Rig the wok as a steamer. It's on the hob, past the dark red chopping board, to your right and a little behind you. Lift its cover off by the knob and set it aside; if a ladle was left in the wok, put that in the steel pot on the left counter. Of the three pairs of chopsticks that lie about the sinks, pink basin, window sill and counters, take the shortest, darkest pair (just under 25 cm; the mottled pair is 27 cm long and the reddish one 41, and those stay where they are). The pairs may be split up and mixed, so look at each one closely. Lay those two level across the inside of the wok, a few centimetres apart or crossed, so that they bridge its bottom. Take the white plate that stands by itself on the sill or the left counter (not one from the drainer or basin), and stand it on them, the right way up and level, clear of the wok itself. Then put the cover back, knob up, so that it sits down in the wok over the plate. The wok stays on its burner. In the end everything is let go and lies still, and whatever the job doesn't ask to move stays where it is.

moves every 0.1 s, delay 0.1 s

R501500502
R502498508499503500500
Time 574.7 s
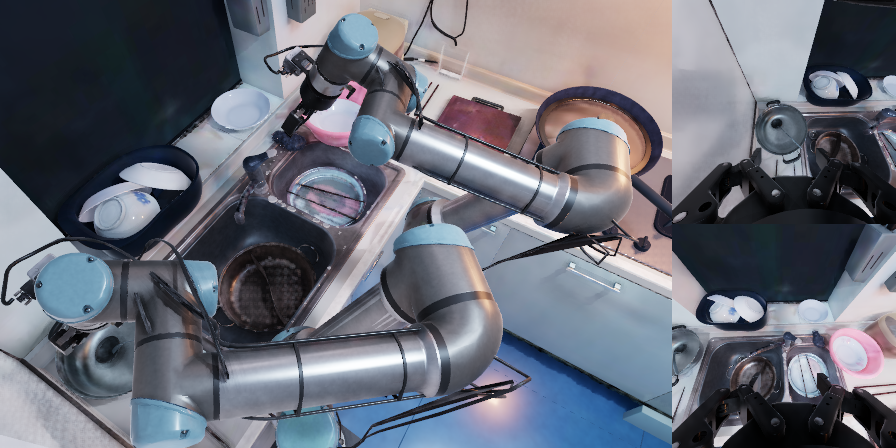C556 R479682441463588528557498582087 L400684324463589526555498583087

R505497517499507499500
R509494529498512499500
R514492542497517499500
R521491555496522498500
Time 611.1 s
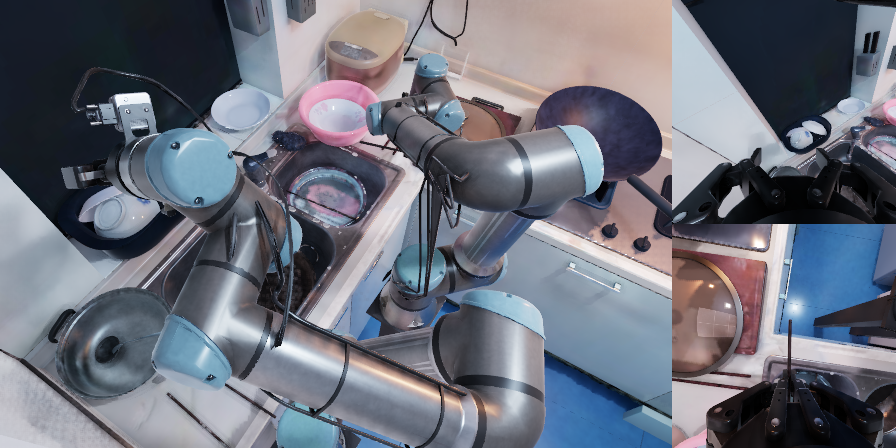C556 R557746478494600502461499408006 L418629360437559550576536554087

R533478496
R519487498
R510493499
R505496499
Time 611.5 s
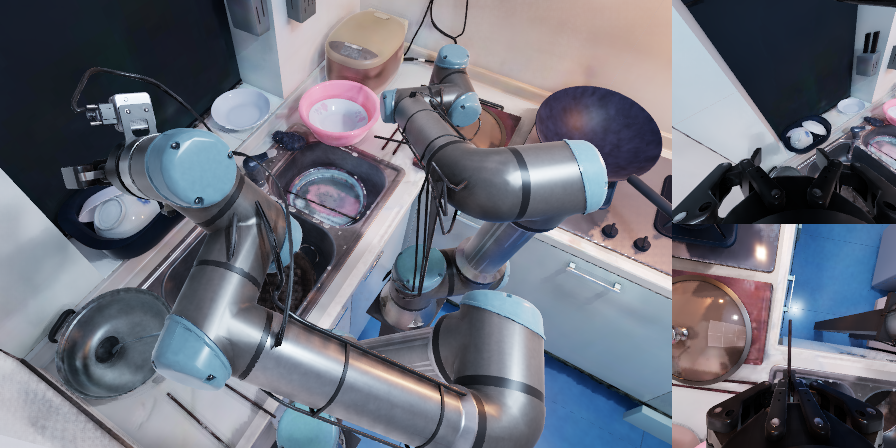C556 R565742477494600502461499408006 L418629360437559550576536554087

R502498500
R501498500
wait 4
R504498502501502500494
R514494509501509500494
R530490519501519500494
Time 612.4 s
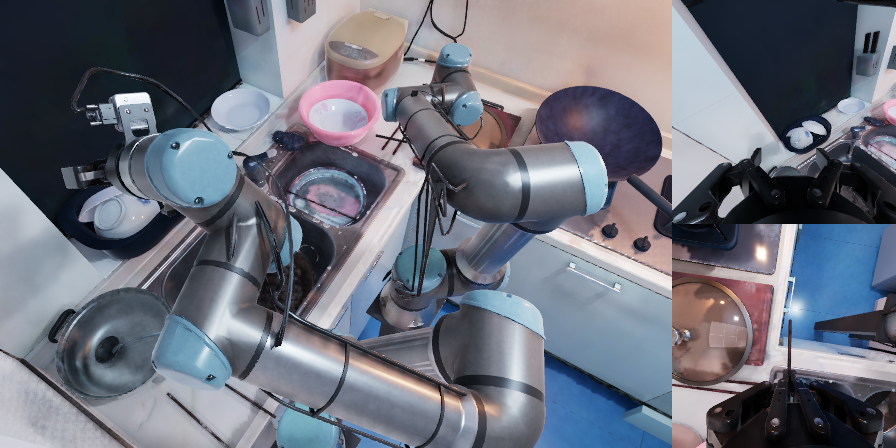C556 R565741477494600502460499408006 L418629360437559550576536554087

R550484531502532500494
R572480540502544500494
R596476545503555500494
R618474546503564500494
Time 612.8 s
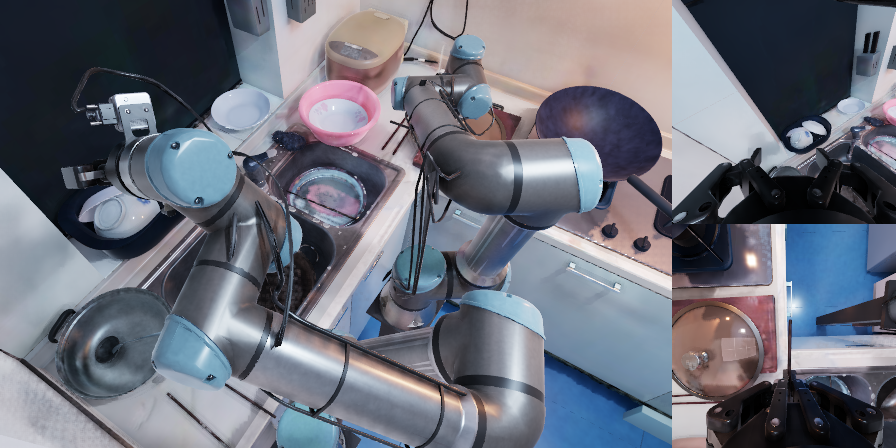C556 R578736485494600506436501423006 L418629360437559550576536554087

R598480535502552500494
R613480530503556500494
R627481523503560500494
R604485516503548500494
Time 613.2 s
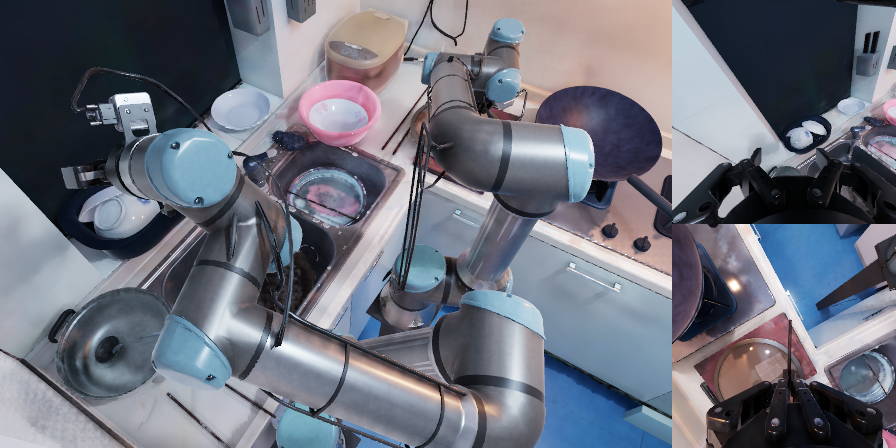C556 R604731495498599510408502462006 L418629360437559550576536554087

R620486509503554500494
R631487500504557501494
R606490497503546501494
R615491489504549501494
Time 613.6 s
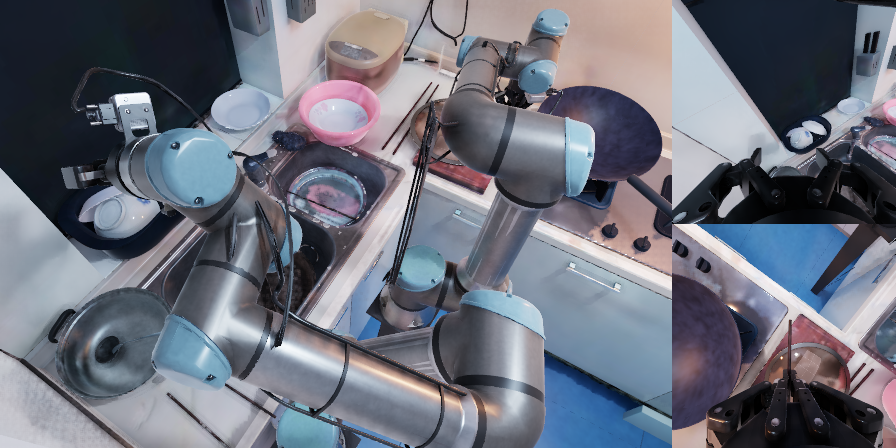C556 R634727498503599513400502506006 L418629360437559550576536554087

R616493482504549501494
R616494476504548500494
R606496474504544500494
R582498476503534500494
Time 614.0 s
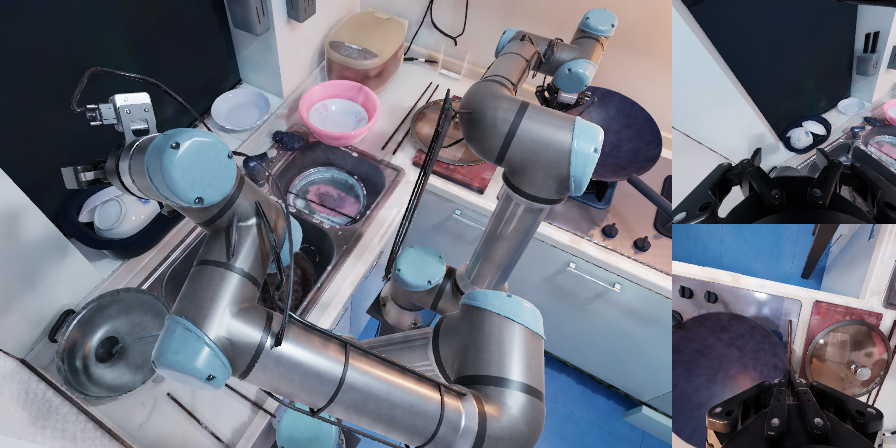C556 R661725494508599514410501544006 L418629360437559550576536554087

R555499483502522500494
R532501489501513500494
R517501494500507500494
R508502497500503500494
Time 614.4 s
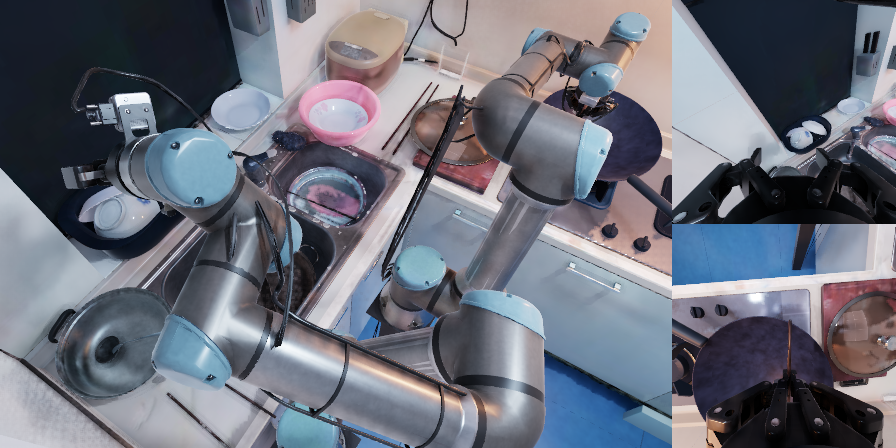C556 R673724490510598514420500560006 L418629360437559550576536554087

R504502499
R502502499
R501502500
R501502500
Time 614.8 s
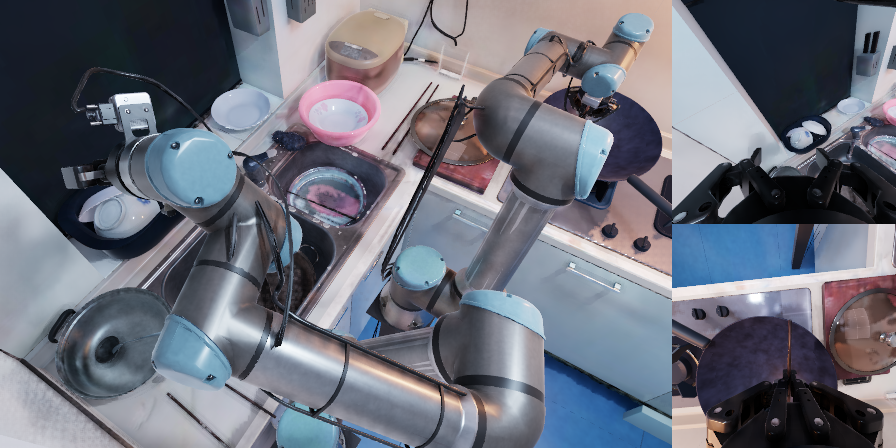C556 R674724490511598514420500561006 L418629360437559550576536554087

hold
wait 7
R515516498
R548555493
R578594483
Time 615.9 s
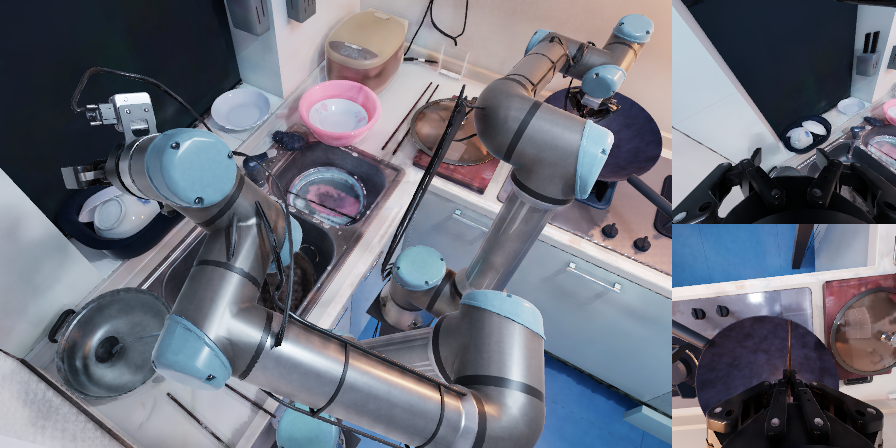C556 R676727489511598514421500561006 L418629360437559550576536554087

R571585484
R567584480
R545557485
R529537490
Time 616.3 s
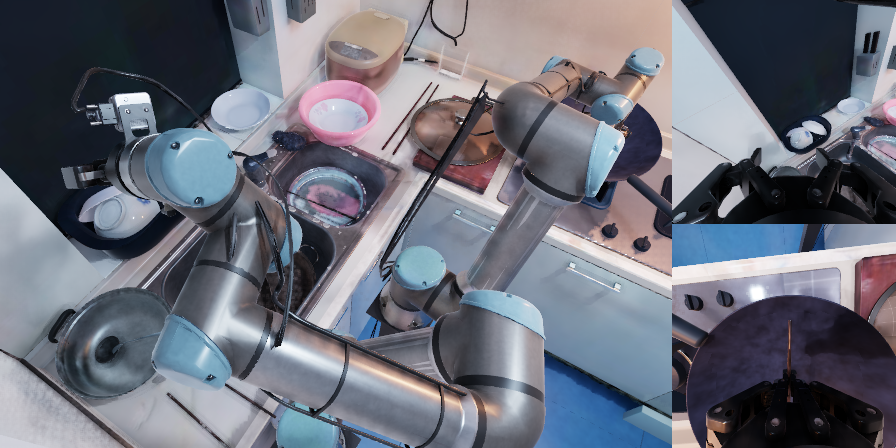C556 R694748485511598514421500561006 L418629360437559550576536554087

R516520494
R508509497
R503504499
hold
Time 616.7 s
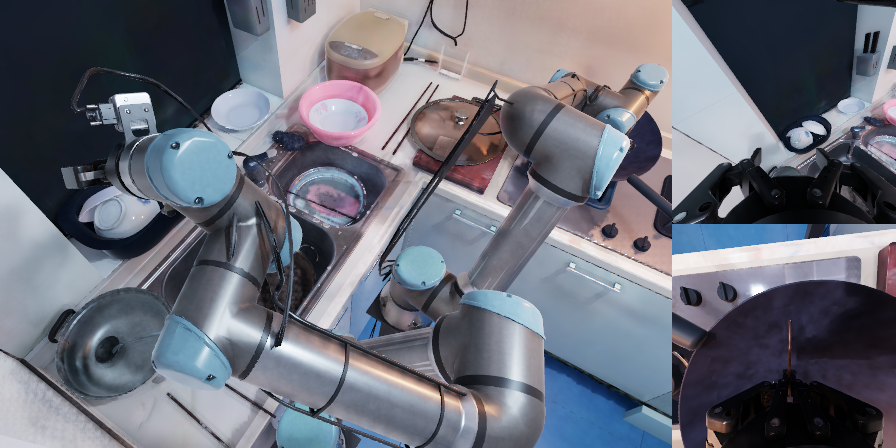C556 R698753484511598514421500561006 L418629360437559550576536554087

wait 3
R500504501
R500507501500500501494
R500509501
R500510500
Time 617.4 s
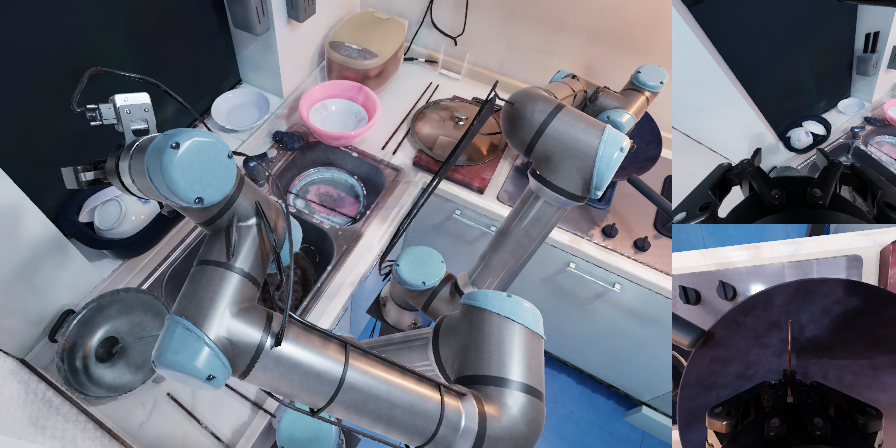C556 R698754484510598514421500561006 L418629360437559550576536554087

R500508500499501500516
R500507500499500500516
R500505500499500500516
R500503500500500500516
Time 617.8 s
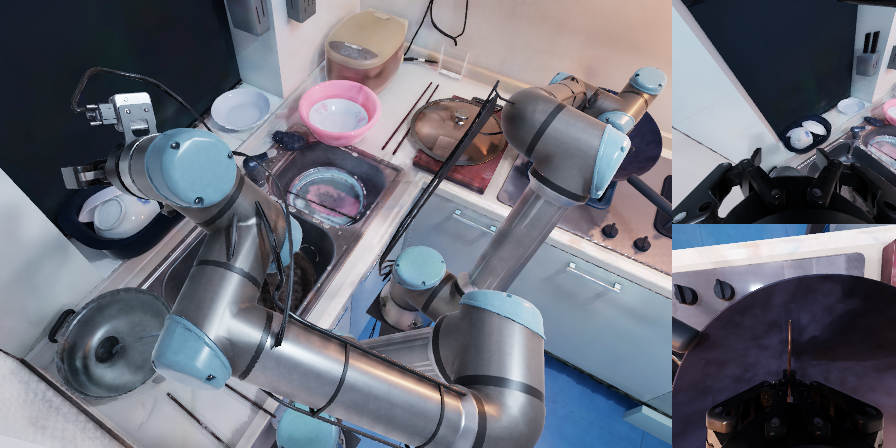C556 R698756484510599514421500561009 L418629360437559550576536554087

R500502500500500500512
hold
R500496500
R499490500
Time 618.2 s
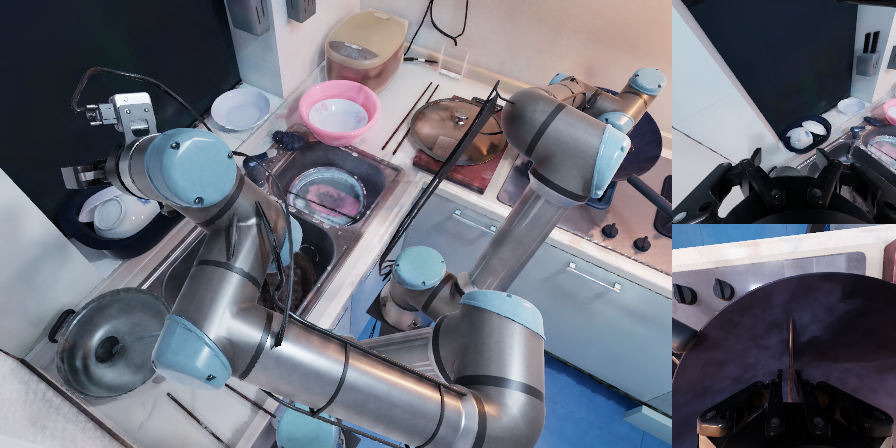C556 R698756484510599513421500561022 L418629360437559550576536554087

R493481498
R487471496
R470461493
R455457491
R440452489
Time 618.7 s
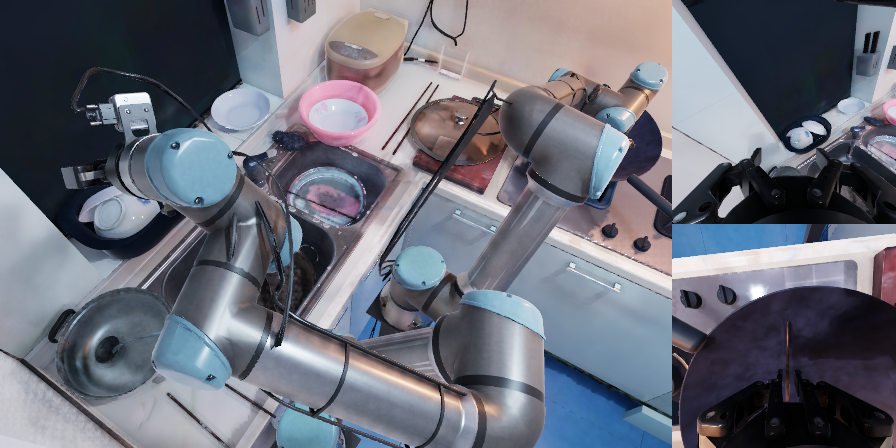C556 R693749483510599514421500561022 L418629360437559550576536554087

R430448488
R443459490
R439458490
R436457489
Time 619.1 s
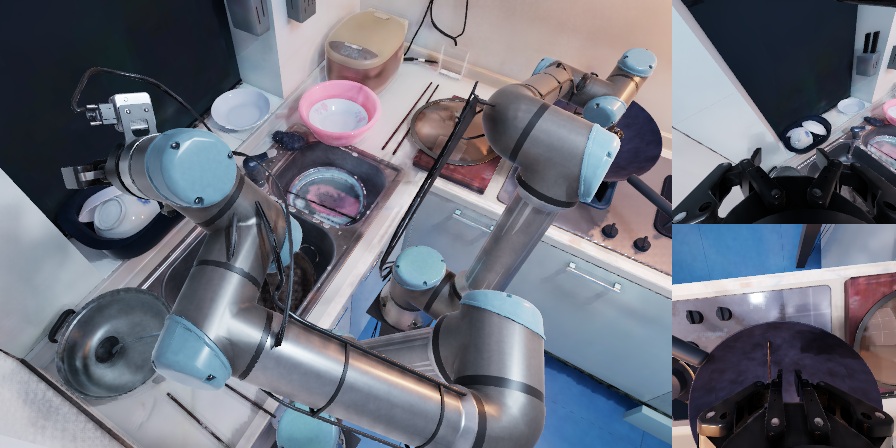C556 R678738480510599514421500561022 L418629360437559550576536554087

R429452488
R423448487
R439459489
R438458489
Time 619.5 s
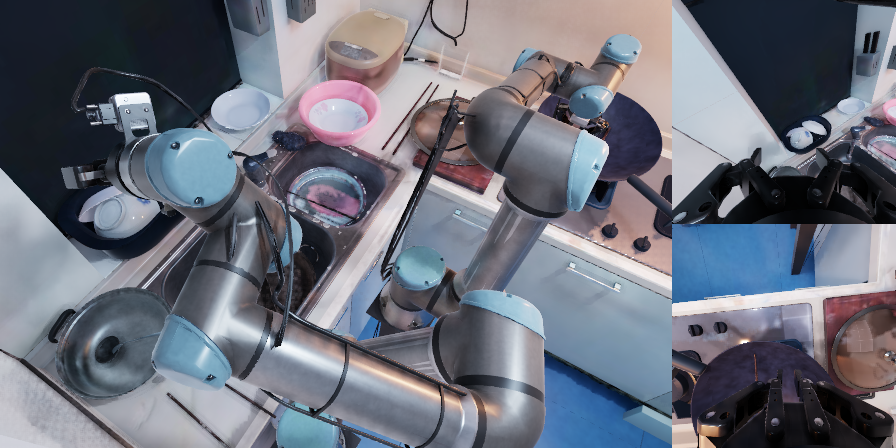C556 R662727478510599514421500561022 L418629360437559550576536554087

R435457489
R429452488
R423448487
R440459489
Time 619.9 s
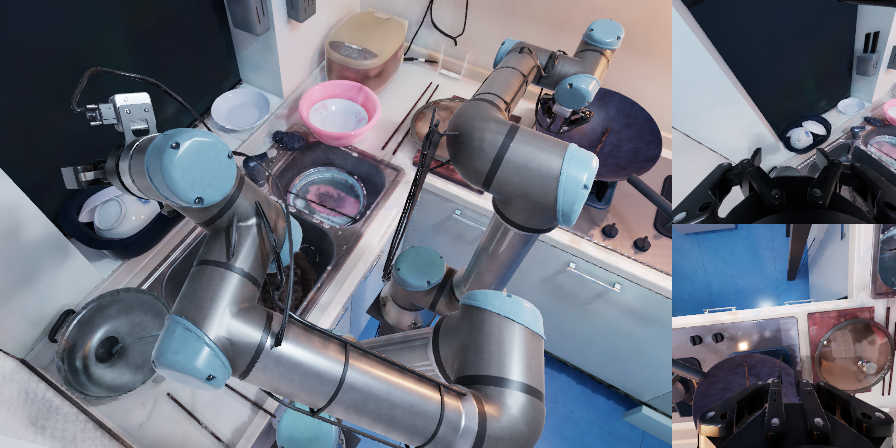C556 R646717475510599514421500561022 L418629360437559550576536554087

R438458489
R436457488
R429453488
R423449487
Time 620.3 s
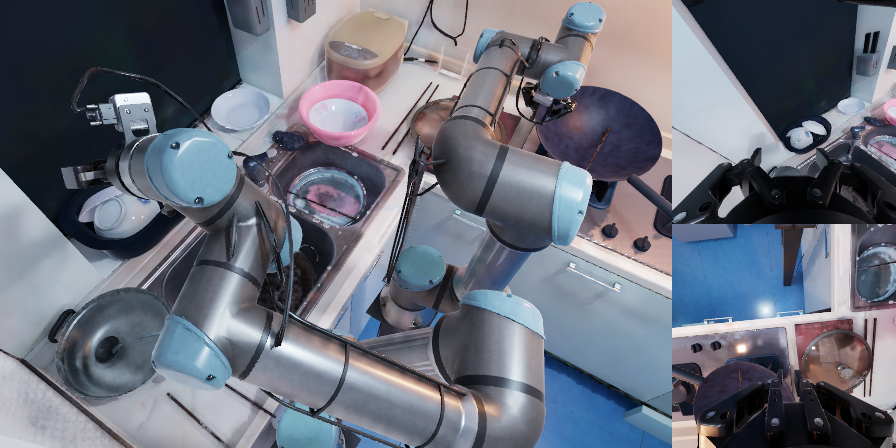C556 R630706473510599514421500561022 L418629360437559550576536554087

R439460489
R443462489
R447462490
R460471492
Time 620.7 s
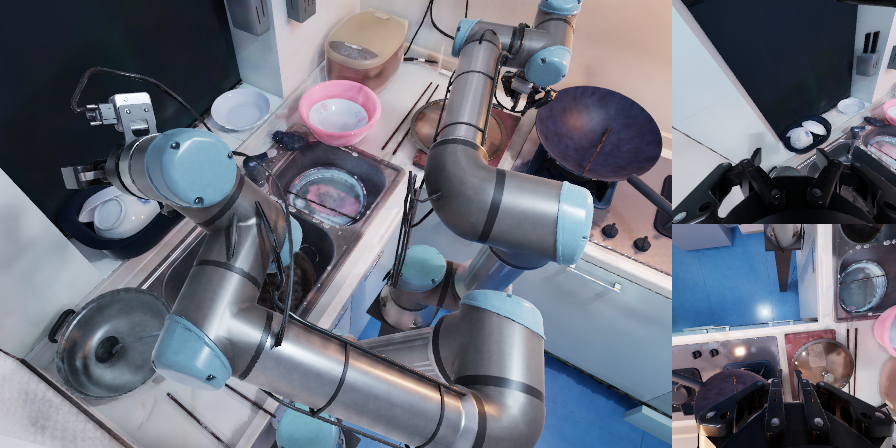C556 R615697470510599513421500561022 L418629360437559550576536554087

R472479494
R484487496
R492493498
R496495499
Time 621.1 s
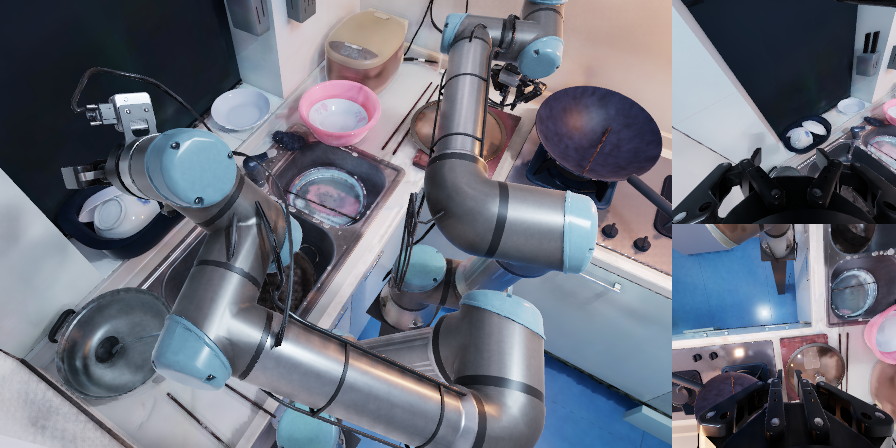C556 R608692469510599513421500561022 L418629360437559550576536554087

R499497500
hold
hold
hold
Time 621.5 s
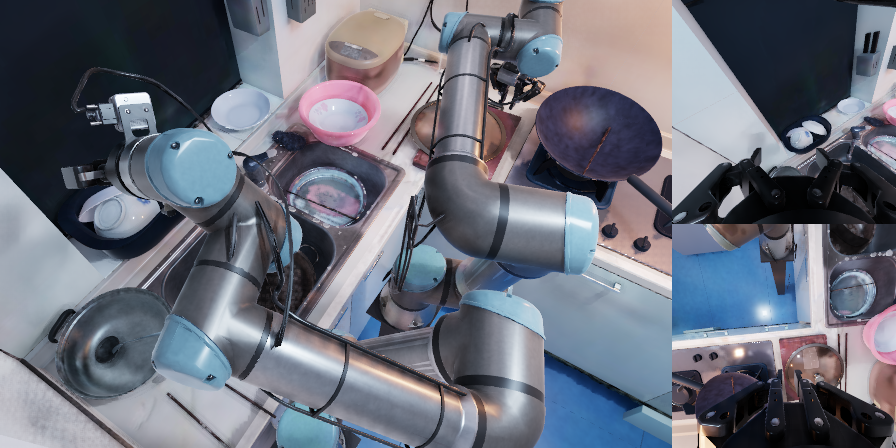C556 R608691469510599513421500561022 L418629360437559550576536554087

R498501502
R491503506500498501500
R479506514499495501500
R462510523498491502500
R444514531497487503500
R425519537497483504500
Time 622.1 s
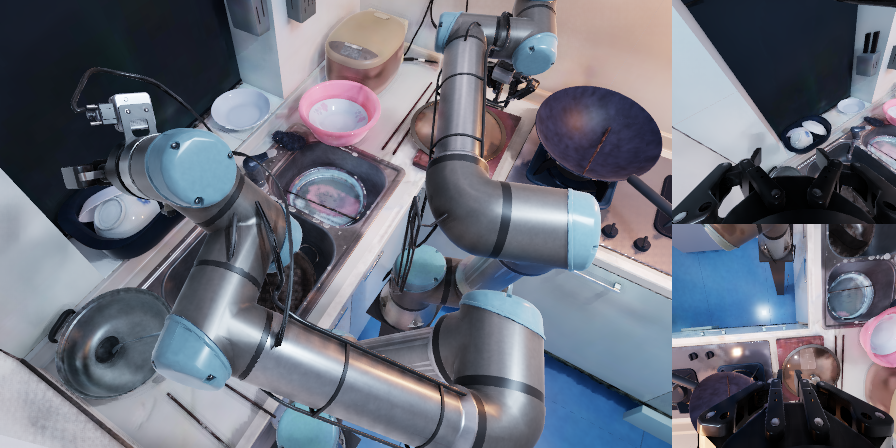C556 R602692473509599513418499557022 L418629360437559550576536554087

R407523540496480504500
R388526540495476505500
R371529536494474505500
R396524525495479504500
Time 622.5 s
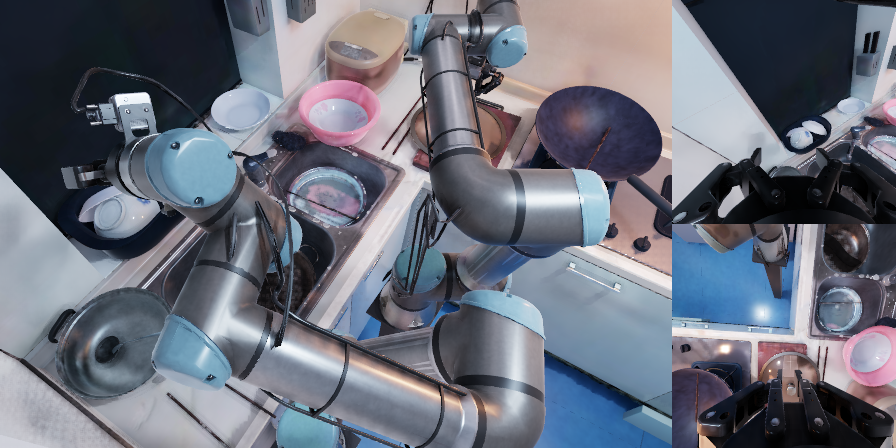C556 R578697482503599511409498542022 L418629360437559550576536554087

R385526518494477503500
R372528509493475503500
R396523505494479502500
R378526495493476502500
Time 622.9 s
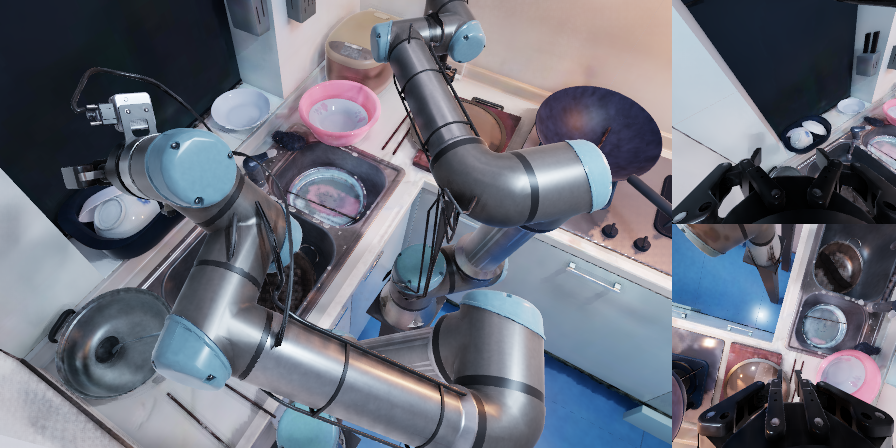C556 R550703487498600506403497523022 L418629360437559550576536554087

R364530482492473502500
R390525482494478501500
R375528468492475501500
R365531452492472500500
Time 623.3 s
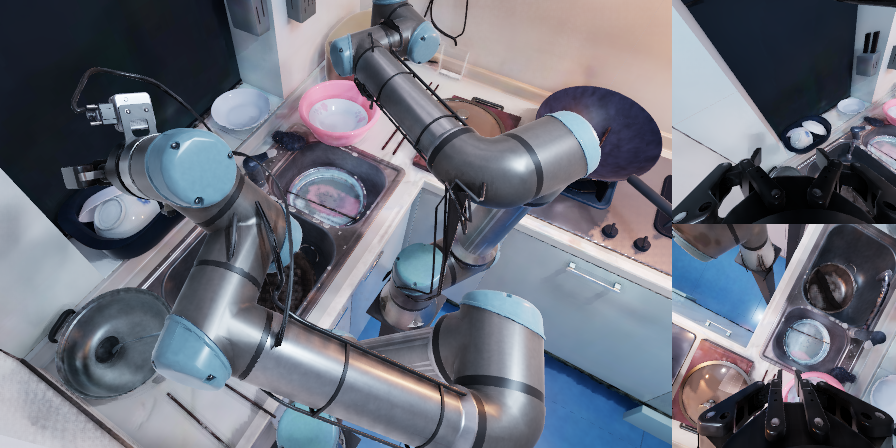C556 R521709483496600500400496503022 L418629360437559550576536554087

R391525457493477500500
R381528440492474499500
R414521452494481499500
R402525434493477499500
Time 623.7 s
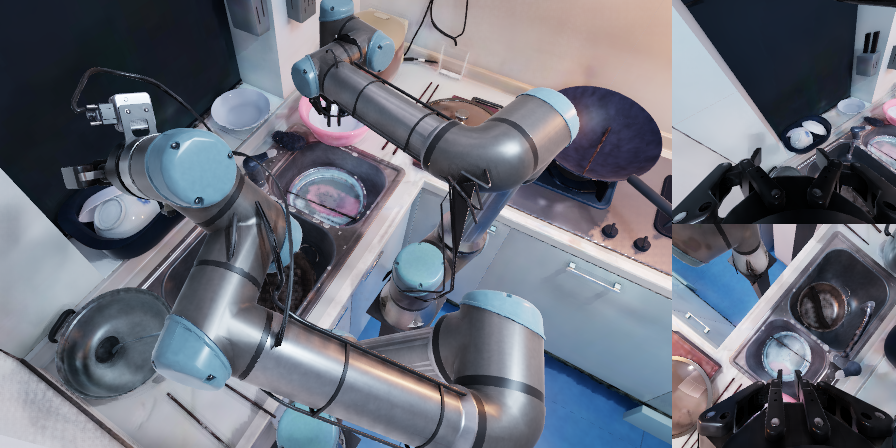C556 R492715472497600493402496483022 L418629360437559550576536554087

R394529414492473498500
R414524427494478498500
R410528408493475497500
R412529392493473496500
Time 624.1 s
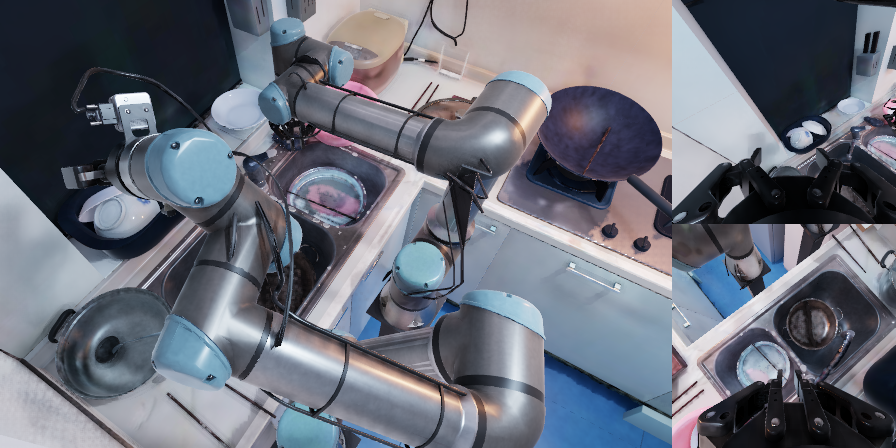C556 R470721454501599488407496464022 L418629360437559550576536554087

R432524410494478496500
R433526395494476495500
R440527384494474495500
R455522406495480496500
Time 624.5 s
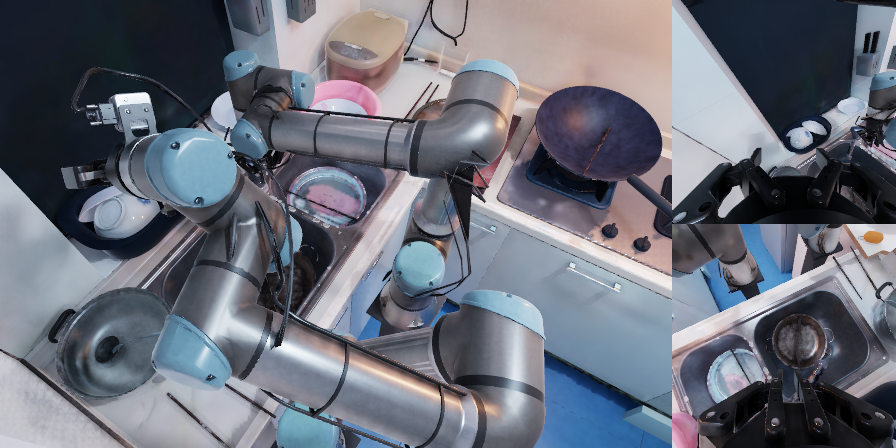C556 R452727430507598483416497446022 L418629360437559550576536554087

R459524395495478495500
R466524389496477494500
R472525380496476494500
R479525377496476493500
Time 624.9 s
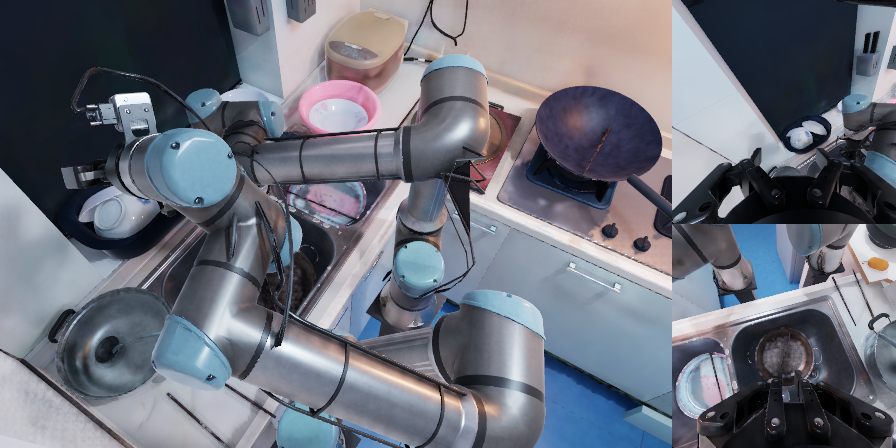C556 R442732403514597482428498431022 L418629360437559550576536554087

R488524383497477493500
R495522394498479494500
R500519410498482495500
R503516428499486496500
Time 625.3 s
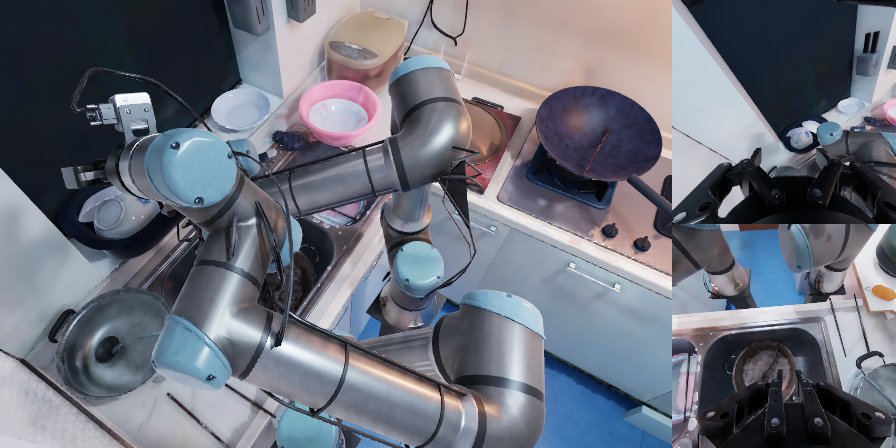C556 R438737376523596483442499419022 L418629360437559550576536554087

R504512449499490497500
R504508468499494498500
R503505482500496498500
R502503491
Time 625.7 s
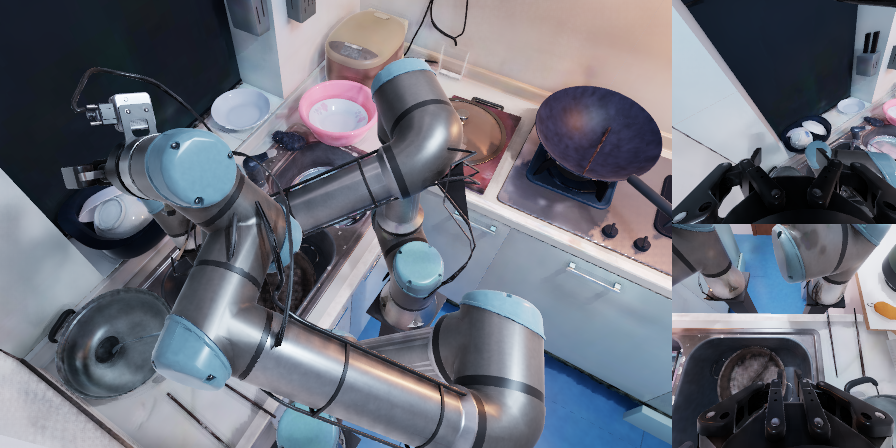C556 R439740364526595484449500414022 L418629360437559550576536554087

R501503496
R501502498
hold
hold
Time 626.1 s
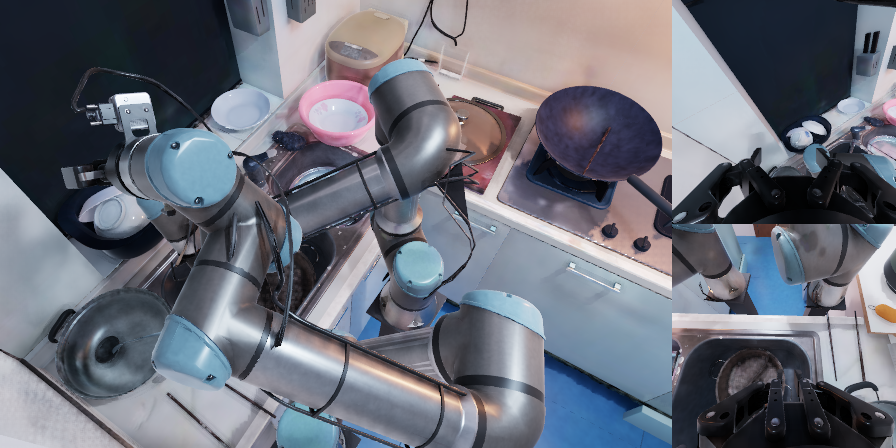C556 R440740363527595485450501414022 L418629360437559550576536554087

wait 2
R496509490
R489531462
R484560425500501501500
R487588389
R491576404
R502586391
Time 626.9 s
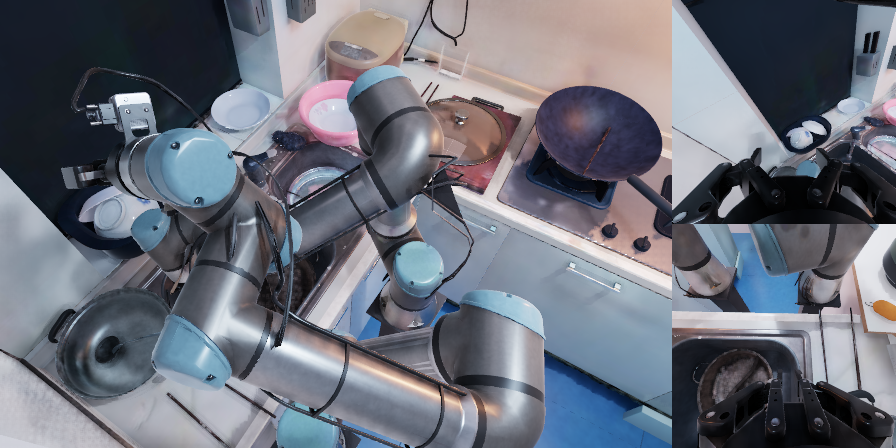C556 R436755344526595485449500414022 L418629360437559550576536554087

R506563421
R514565418
R516555432
R514541450
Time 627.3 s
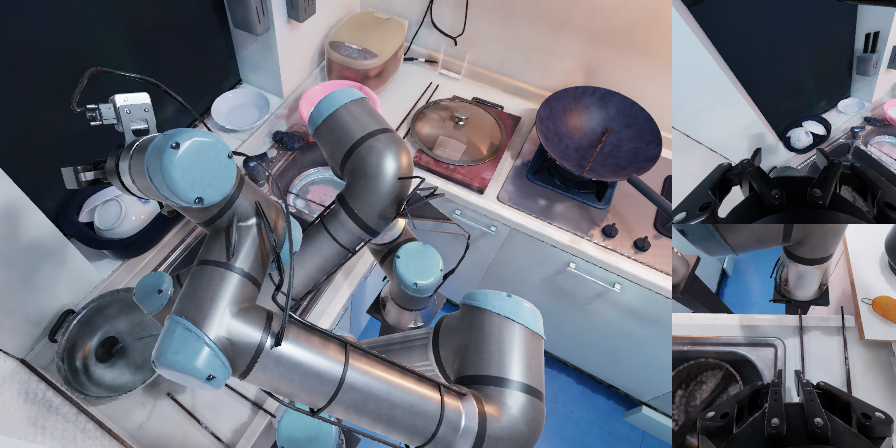C556 R437771324526595485449500414022 L418629360437559550576536554087

R511527468
R507515483
R504507492
R502503496
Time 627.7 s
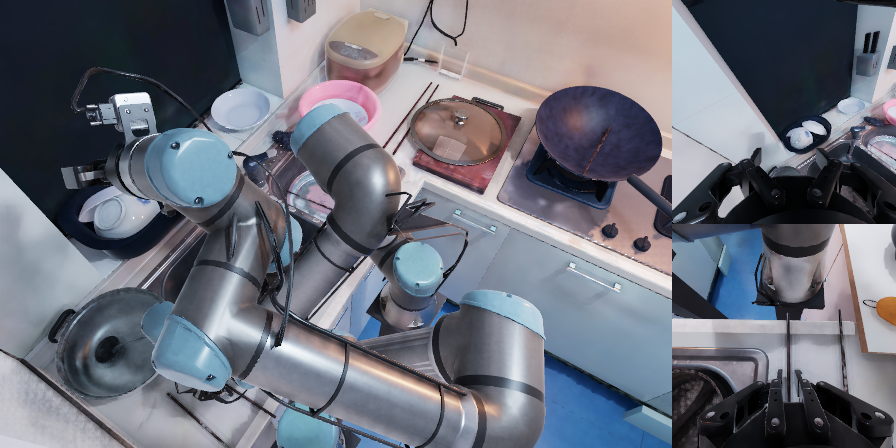C556 R440777316526595485449500414022 L418629360437559550576536554087

R501502498
R501501499
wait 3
R501501500499500499500
R501502500
R501503500499499499500
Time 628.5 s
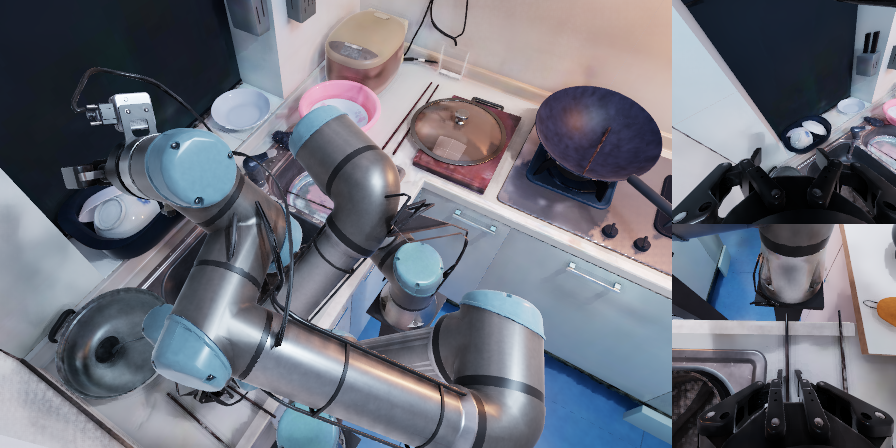C556 R440778316526595484449500414022 L418629360437559550576536554087

R501504500499498499500
R500503500
R500503500
R500503500
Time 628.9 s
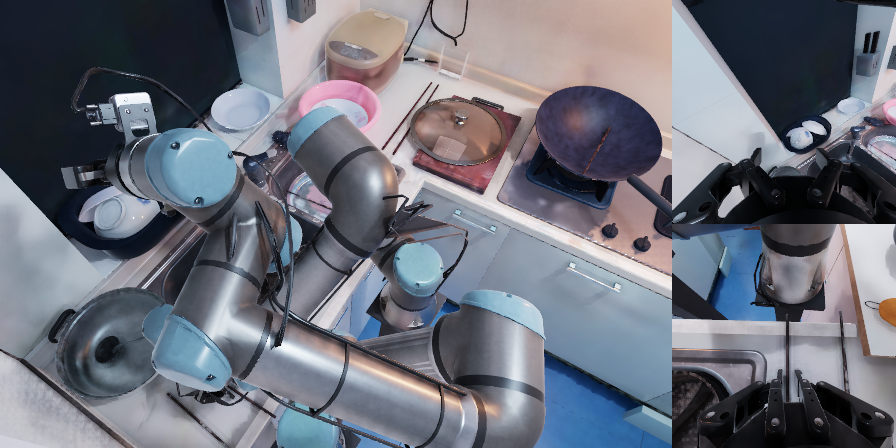C556 R440779316527595484450500413022 L418629360437559550576536554087

R499503500
R499504500
R499504500
R499504501
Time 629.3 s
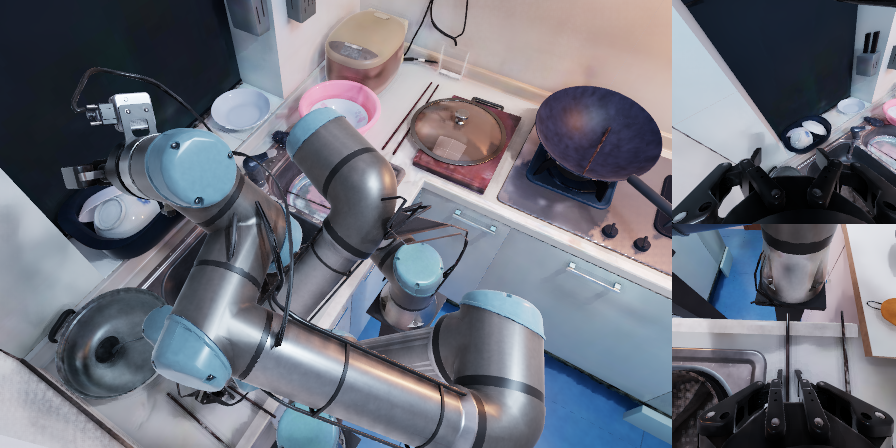C556 R440779315528595484450500413022 L418629360437559550576536554087

R500504501
R500504501
R500504501
R500504501
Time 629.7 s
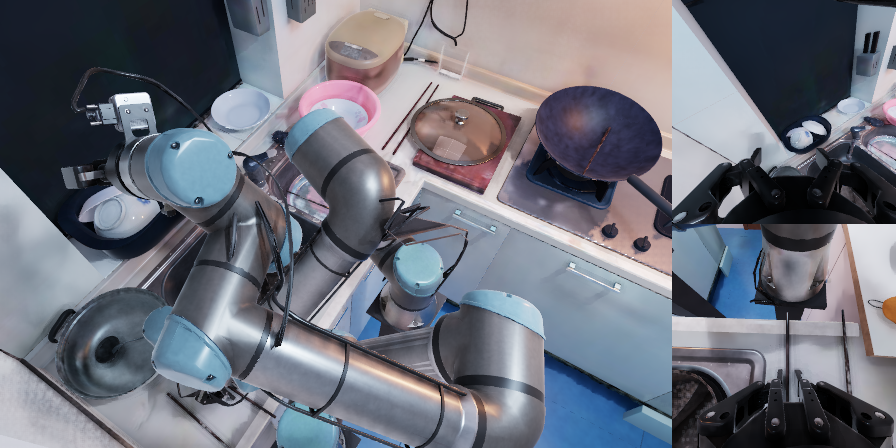C556 R440780315528595484450500413022 L418629360437559550576536554087

R500505501
R500505501
R500500500
hold
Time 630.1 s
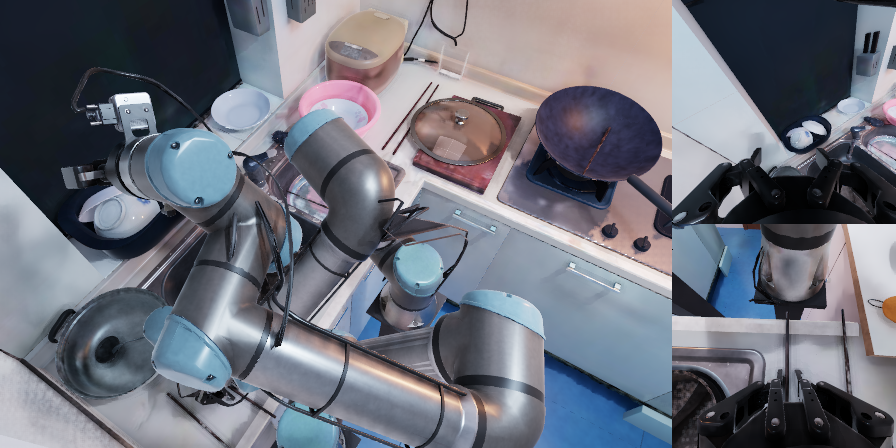C556 R440781315527595484450499413022 L418629360437559550576536554087

R500499500
R500498501
R500497501
R500497501
R499497500
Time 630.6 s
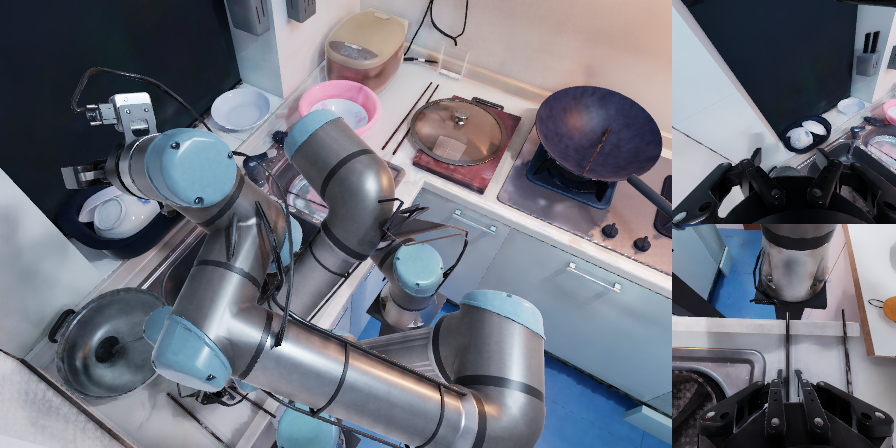C556 R440781316528595484450500413022 L418629360437559550576536554087

R499497500
R499498500
R499498500
R499498500
R499497500
R499497500
R499497500500500501478
R499498500500500501478
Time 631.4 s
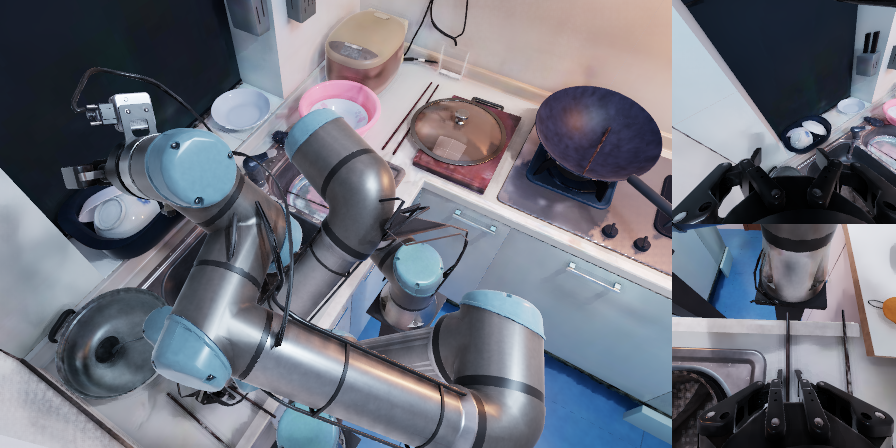C556 R440780316528595484450500413022 L418629360437559550576536554087

R499498500500500500478
hold
R500499500500500500487
R499499500500500500495
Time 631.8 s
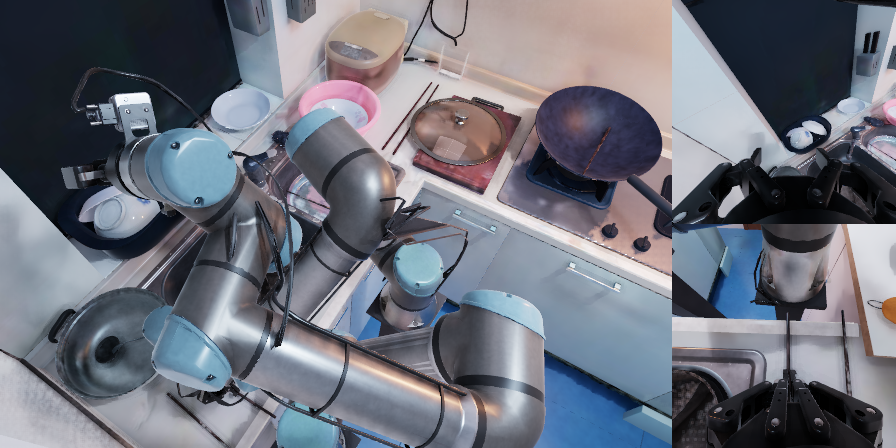C556 R440780316528595484450500413005 L418629360437559550576536554087

R499499500499500500495
R499499500499500500495
hold
hold
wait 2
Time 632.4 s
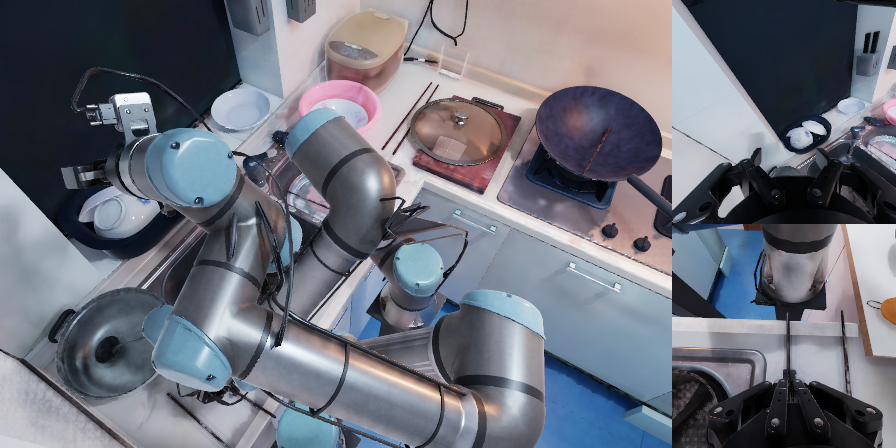C556 R440780316528595483450499413005 L418629360437559550576536554087

R500496502
R501492505
R502485515
R504479524
R506471539
R508465552
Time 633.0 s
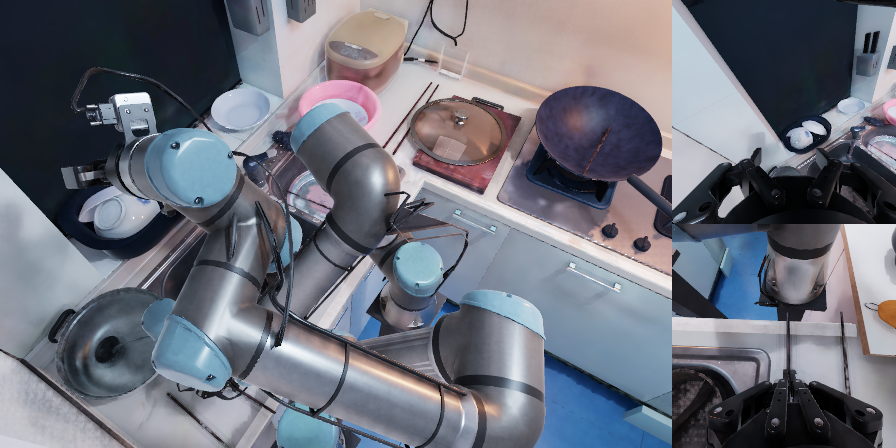C556 R440776319528595483450499413005 L418629360437559550576536554087

R511458563
R513454572
R517450576
R515462559
